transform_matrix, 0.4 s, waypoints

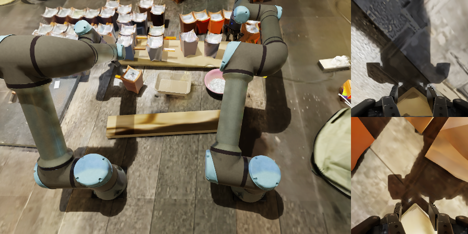R 871 -323 35, -2 1 -100, -74 -68 1, 45. L 686 375 35, 22 -23 -95, 73 69 0, 49. Camera -185 -5 937, 49 2 -87, 2 -100 -1
right matrix: 0.676 -0.736 -0.020 0.871 -0.736 -0.676 0.013 -0.323 -0.023 0.006 -1.000 0.035; gripper: 0.045
left matrix: -0.652 0.726 0.219 0.686 0.690 0.687 -0.227 0.375 -0.315 0.003 -0.949 0.035; gripper: 0.049

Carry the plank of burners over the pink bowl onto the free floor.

right matrix: 0.679 -0.733 -0.022 0.871 -0.733 -0.680 0.022 -0.317 -0.032 0.001 -0.999 0.024; gripper: 0.017
left matrix: -0.644 0.732 0.221 0.689 0.693 0.681 -0.237 0.370 -0.325 0.001 -0.946 0.028; gripper: 0.018
